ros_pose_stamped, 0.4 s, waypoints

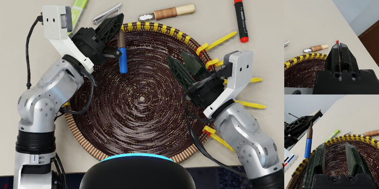R 353 -60 131, 80 60 0, 51 -68 -52, 31. L 416 52 165, 82 -56 -9, -38 -67 64, 2. Camera -2 0 864, 36 1 -93, 1 -100 -1
right_pose: {position: {x: 0.3525, y: -0.0598, z: 0.1312}, orientation: {x: -0.706, y: -0.033, z: -0.584, w: 0.399}}
right_gripper: {position: 0.0311}
left_pose: {position: {x: 0.4160, y: 0.0520, z: 0.1652}, orientation: {x: 0.739, y: 0.035, z: 0.538, w: 0.405}}
left_gripper: {position: 0.0020}

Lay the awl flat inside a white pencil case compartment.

right_pose: {position: {x: 0.3521, y: -0.1269, z: 0.1379}, orientation: {x: -0.749, y: -0.051, z: -0.585, w: 0.308}}
right_gripper: {position: 0.0316}
left_pose: {position: {x: 0.3861, y: 0.1144, z: 0.1668}, orientation: {x: 0.800, y: 0.030, z: 0.497, w: 0.335}}
left_gripper: {position: 0.0000}
